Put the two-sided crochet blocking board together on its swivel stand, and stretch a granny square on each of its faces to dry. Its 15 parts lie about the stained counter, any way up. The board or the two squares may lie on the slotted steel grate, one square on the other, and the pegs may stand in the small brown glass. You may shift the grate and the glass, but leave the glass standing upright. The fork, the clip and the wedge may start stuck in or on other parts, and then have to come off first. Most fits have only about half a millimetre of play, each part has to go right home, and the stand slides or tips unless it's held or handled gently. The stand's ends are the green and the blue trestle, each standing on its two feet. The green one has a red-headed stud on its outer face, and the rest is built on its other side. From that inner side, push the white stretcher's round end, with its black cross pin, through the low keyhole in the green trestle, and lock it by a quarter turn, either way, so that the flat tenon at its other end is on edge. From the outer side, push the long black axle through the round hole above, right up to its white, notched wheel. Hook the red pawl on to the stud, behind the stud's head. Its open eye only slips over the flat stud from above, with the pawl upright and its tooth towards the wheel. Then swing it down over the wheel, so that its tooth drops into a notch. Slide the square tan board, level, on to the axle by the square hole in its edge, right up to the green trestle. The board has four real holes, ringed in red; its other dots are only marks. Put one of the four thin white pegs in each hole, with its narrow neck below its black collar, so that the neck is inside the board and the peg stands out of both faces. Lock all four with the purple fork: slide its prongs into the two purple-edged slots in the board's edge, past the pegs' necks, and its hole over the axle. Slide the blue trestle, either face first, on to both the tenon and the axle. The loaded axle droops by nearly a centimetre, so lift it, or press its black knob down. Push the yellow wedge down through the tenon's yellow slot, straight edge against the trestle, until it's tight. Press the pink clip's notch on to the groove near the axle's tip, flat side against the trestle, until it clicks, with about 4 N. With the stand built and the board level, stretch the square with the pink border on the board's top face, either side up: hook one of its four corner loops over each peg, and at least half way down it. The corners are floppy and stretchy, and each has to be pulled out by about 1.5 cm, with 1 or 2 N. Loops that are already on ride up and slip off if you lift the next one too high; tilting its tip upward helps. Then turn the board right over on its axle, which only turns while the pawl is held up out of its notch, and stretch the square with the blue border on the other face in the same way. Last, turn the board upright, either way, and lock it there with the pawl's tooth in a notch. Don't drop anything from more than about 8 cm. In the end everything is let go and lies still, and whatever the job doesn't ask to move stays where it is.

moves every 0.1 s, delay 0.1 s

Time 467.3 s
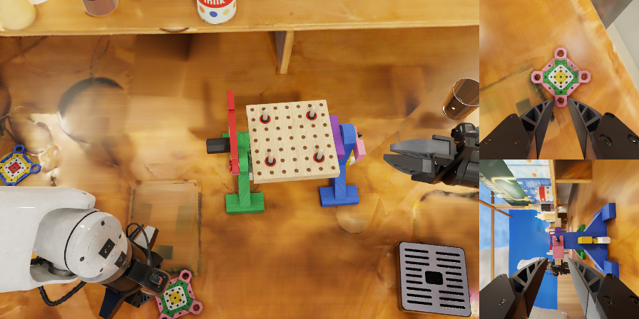C565 R560664326402500521500600500035e621606261 L460695278520597491460499408032e397571262

L500500500500500500468
L500500500500500500482
L500500500500500500482
L500500500500500500482
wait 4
L500485501
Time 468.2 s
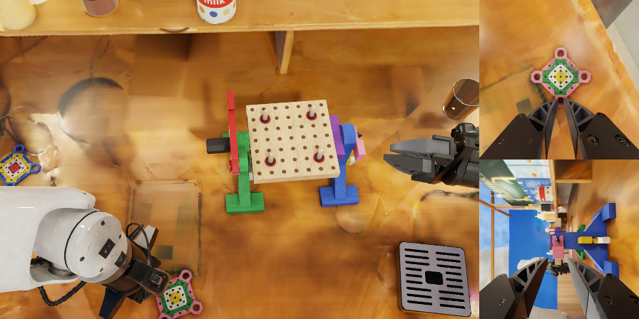C565 R560664326402500521500600500035e621606261 L460695278520597491460499408019e397571262

L501470501
L505456508
L508451512502501499490
L510447517502502499490
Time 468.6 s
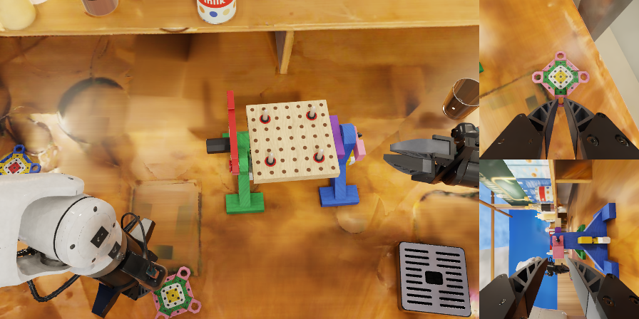C565 R560664326402500521500600500035e621606261 L460682279520597489460498408019e396565256

L512445517502503499490
L511444519502503500490
L511445517502503500490
L510446519503503500490e504486490
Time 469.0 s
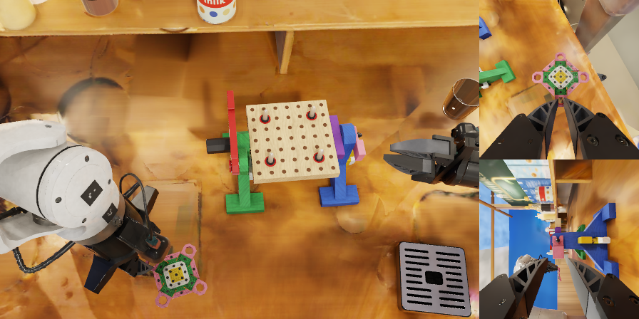C565 R560664326402500521500600500035e621606261 L464664283520597488458498409019e397558250

L510446518502502500490e505487493
L514453522502502500490
L516461526502503500490
L518476528501504500490
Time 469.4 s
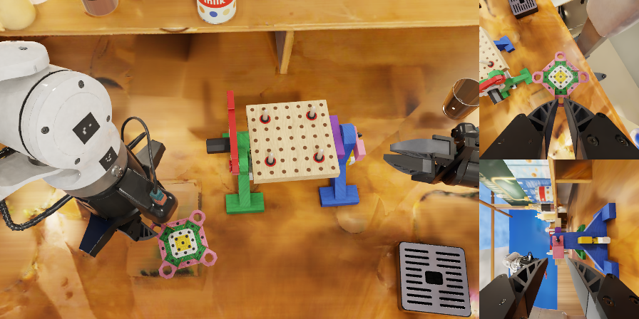C565 R560664326402500521500600500035e621606261 L470641291520597489454500411019e401551249

L520487529500503500490
L518494523499503501490
L518498524499503501490
L520501527500503501490
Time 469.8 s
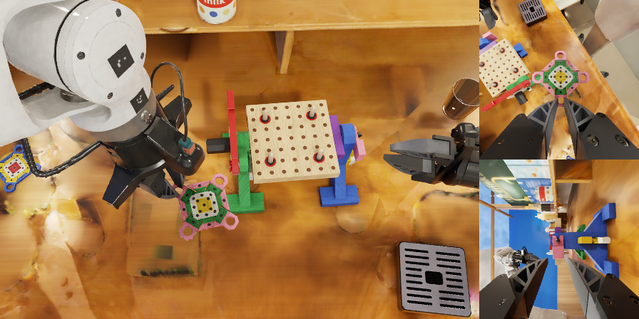C565 R560664326402500521500600500035e621606261 L477635303520597489451500413019e410546258

L521502528500504500490
L513502516
L513502517
L518500524499502500490
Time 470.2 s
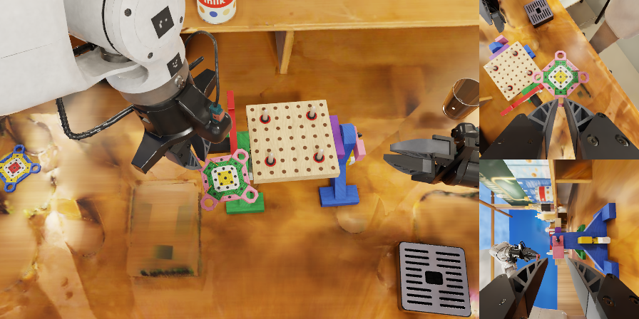C565 R560664326402500521500600500035e621606261 L484635312519597489448501415019e418545267

L522501529499504501490
L513502516
L514503516500502500490
L518503523500503500490
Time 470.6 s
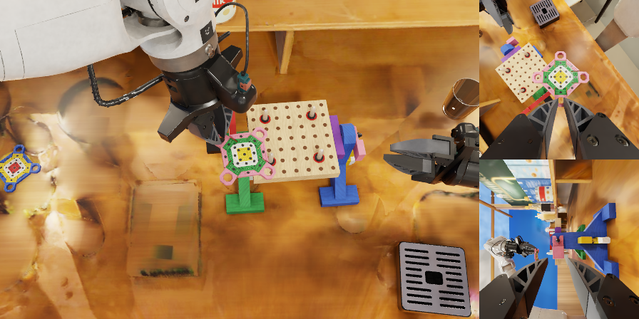C565 R560664326402500521500600500035e621606261 L490635321518598488445500417019e427546275

L522504527500504500490
L521511526499504500490
L520516526499503500490
L518517523499503501490
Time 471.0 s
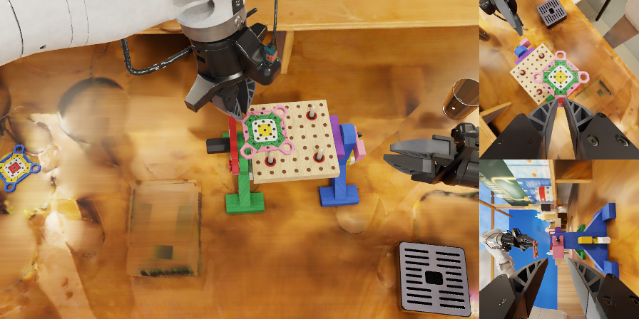C565 R560664326402500521500600500035e621606261 L498637331518598487441500419019e436550282

L511511513
L509510510500502500490
L508511511
L508512510500502500490
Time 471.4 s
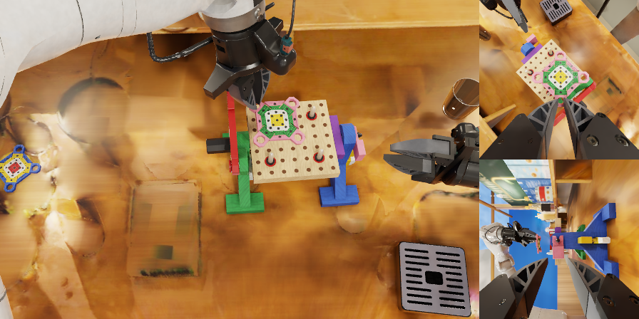C565 R560664326402500521500600500035e621606261 L503642339517598487438500421019e445556288

L506510507
L505507506e514504504
L504506505499502500490e513502502
L502505505
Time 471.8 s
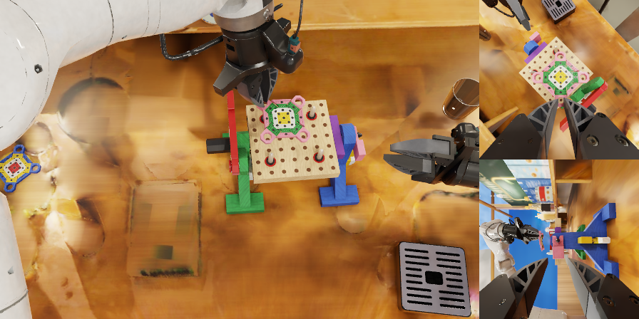C565 R560664326402500521500600500035e621606261 L506646342518597486437500423019e449559290

L502504504
L502504502
L502504502
L502504503
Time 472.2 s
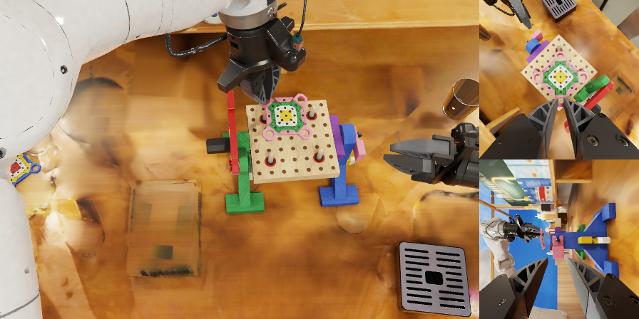C565 R560664326402500521500600500035e621606261 L507647343517597486436500423019e452560291

L501503502
L500502501
hold
hold
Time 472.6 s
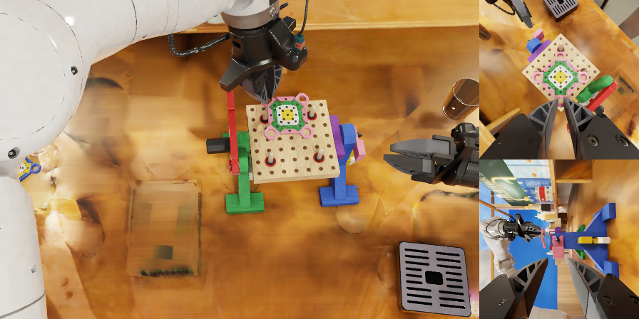C565 R560664326402500521500600500035e621606261 L508648344517597486436500423019e453561292

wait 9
L500502499
L500504499
L500506499
L500505499
L500505499
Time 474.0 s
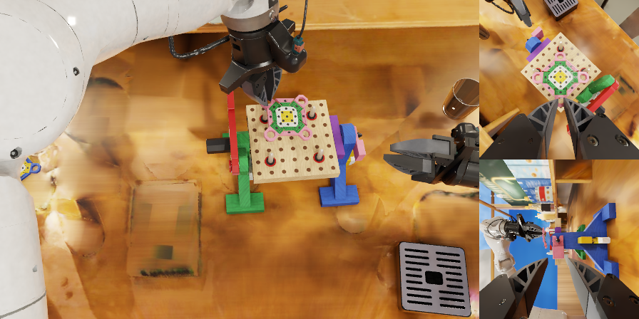C565 R560664326402500521500600500035e621606261 L508649344517597485436500423019e453562292

L500506499
L500507499
L500505499
L500505499e505497499
